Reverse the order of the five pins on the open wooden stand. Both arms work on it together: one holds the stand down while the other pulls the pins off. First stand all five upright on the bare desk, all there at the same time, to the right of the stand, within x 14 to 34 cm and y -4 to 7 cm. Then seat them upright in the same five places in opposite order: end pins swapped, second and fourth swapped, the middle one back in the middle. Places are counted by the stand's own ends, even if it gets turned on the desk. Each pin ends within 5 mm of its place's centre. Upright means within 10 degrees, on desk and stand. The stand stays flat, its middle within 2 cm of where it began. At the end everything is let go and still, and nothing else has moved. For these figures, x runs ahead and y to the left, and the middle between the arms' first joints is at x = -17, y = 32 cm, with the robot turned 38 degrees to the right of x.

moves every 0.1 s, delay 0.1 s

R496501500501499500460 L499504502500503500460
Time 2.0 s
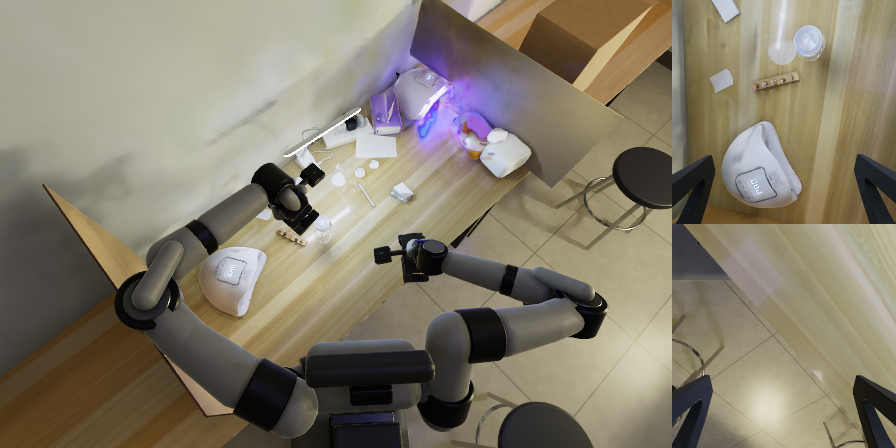C565 R553764334499600502497498600089e610678282 L474713353502596527574517435089e429646281

R491501501502499501460 L499508503499505500460
R483503502505497502460 L496517505497510501462
R475504502507496503460 L495522506497515501483e495509504
R468507501508494503460e491507515 L493529508496520501500e494510502
R464507502509493503476e489507518 L491532510496523502500
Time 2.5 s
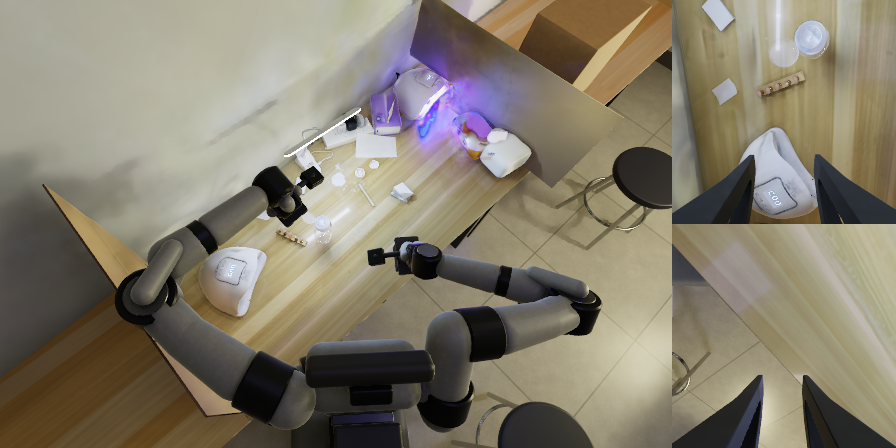C565 R547765335497600509493490599014e609681284 L471720357504597525562517423037e427650283

R462504506512492504500 L492533511495526502500
R463502509515492505500 L492536509494529503500
R463507502514491505500 L491535510495530503500
R461508500513491505500e488516516 L490533512495530503500
R461506502515490505500e486515517 L492534511495531503500
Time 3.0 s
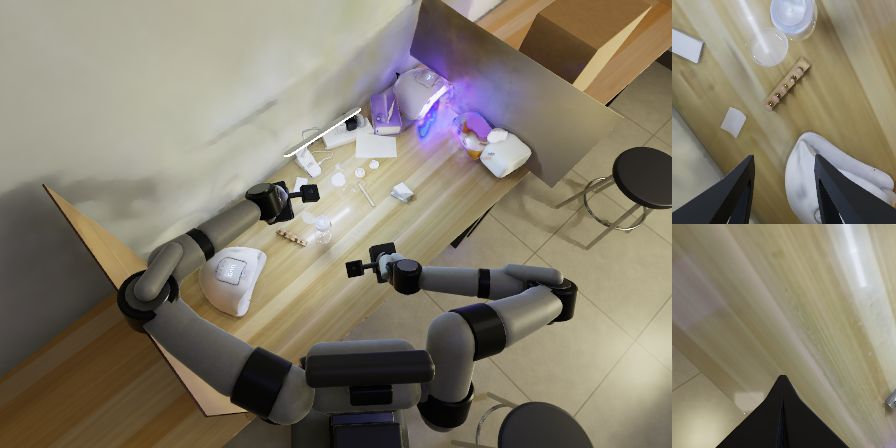C565 R529768337487594530482468593000e605688291 L465736364509598515516514402038e425654284

R462505505516490505500 L492535511495531503500
R461503506517490506500 L493536510494530503500
R461506503515490506500 L492537510494528503500
R462508501515490505500 L495537510495525503500
R460506502515490506500 L497536510496523502500
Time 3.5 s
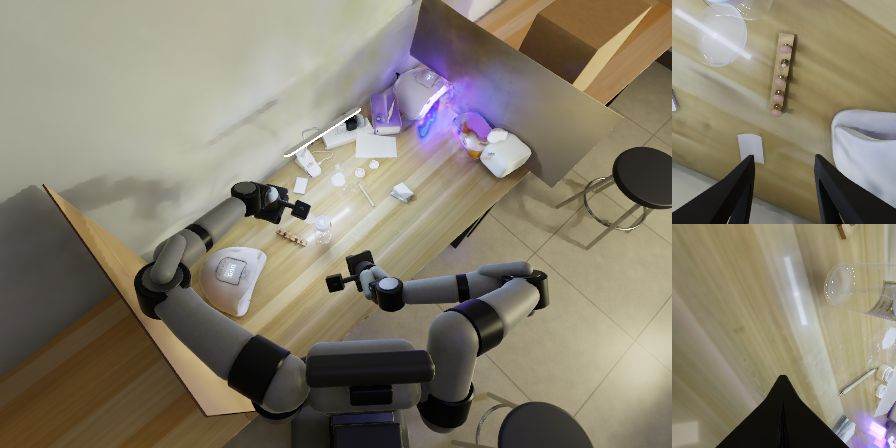C565 R512770339472581552471442576000e598697298 L458754369506600502465504407038e426663292

R460506501514490506500 L499535509497519501500
R460506501513491505500e477521514 L499537508497515501500
R461506500512492504500e475521514 L501537505498509500500
R460504501511492505500 L504534505499504499500
R465504501509494504500 L505527504
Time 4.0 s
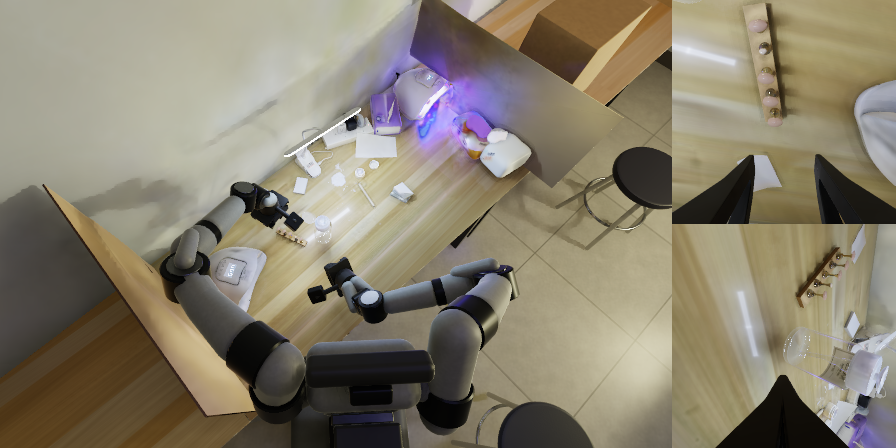C565 R494773340458564564467424555000e588707304 L454772373502600496442498418038e430675301

R471505500507495503500 L506520503
R478502498505496503500 L506512503
R484501499504497502500 L506507503
R491501499 L506502503
R495501498 L506500502
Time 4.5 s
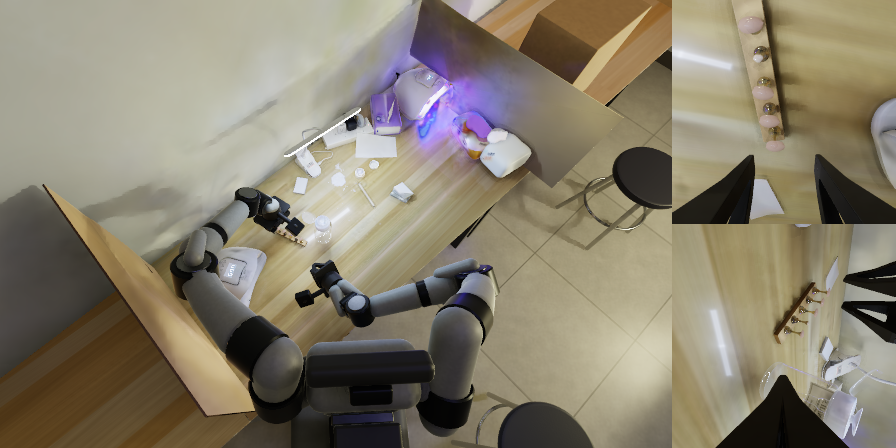C565 R484775340451556567467417545000e581713306 L454780373502600495442497419038e431681303

R497500498 L506498503
R498500499 L506498503
R498500499 L506498503
R498500499 L505498502
R498500499 L504499501
R498500499 L502500500
